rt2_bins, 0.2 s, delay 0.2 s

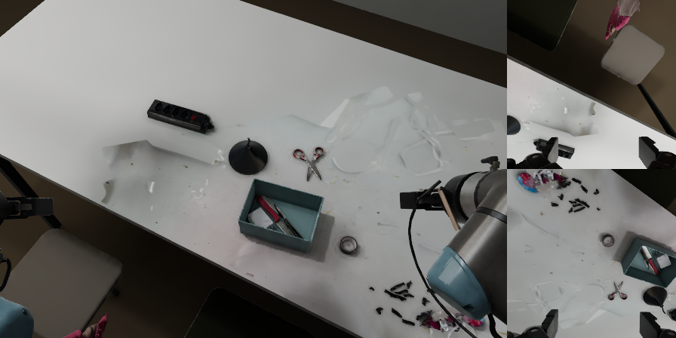R 372 -362 409, 48 2 -88, 0 100 2, 87. L 377 360 415, 47 -1 -89, -1 100 -2, 87. Camera 2 -31 1105, 54 -2 -84, -4 -100 0

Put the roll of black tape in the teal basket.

0 128 128 128 128 128 128 0 128 128 128 128 128 128 0
